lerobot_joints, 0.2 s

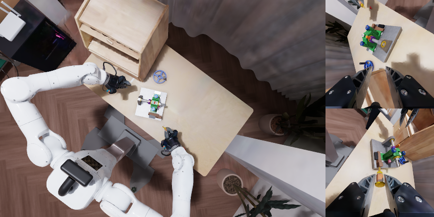R joints 52 -15 -84 -111 21 -20 24, 378 -216 141, 28 64 -72, 83 21 51, 22. L joints -26 -34 52 -99 -17 -20 -25, 461 154 165, 26 -58 -77, -66 48 -58, 32. Camera 429 -148 1280, 4 3 -100, 58 -81 0
{"right_j1.pos": 51.6, "right_j2.pos": -15.5, "right_j3.pos": -83.7, "right_j4.pos": -111.1, "right_j5.pos": 20.8, "right_j6.pos": -19.9, "right_j7.pos": 24.1, "right_grip.pos": 25, "left_j1.pos": -26.1, "left_j2.pos": -34.0, "left_j3.pos": 52.1, "left_j4.pos": -99.0, "left_j5.pos": -16.7, "left_j6.pos": -19.6, "left_j7.pos": -24.7, "left_grip.pos": 37}

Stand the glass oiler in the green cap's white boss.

{"right_j1.pos": 50.9, "right_j2.pos": -20.6, "right_j3.pos": -80.0, "right_j4.pos": -112.8, "right_j5.pos": 17.5, "right_j6.pos": -19.1, "right_j7.pos": 23.4, "right_grip.pos": 0, "left_j1.pos": -26.1, "left_j2.pos": -34.0, "left_j3.pos": 52.1, "left_j4.pos": -99.0, "left_j5.pos": -16.7, "left_j6.pos": -19.6, "left_j7.pos": -24.7, "left_grip.pos": 37}
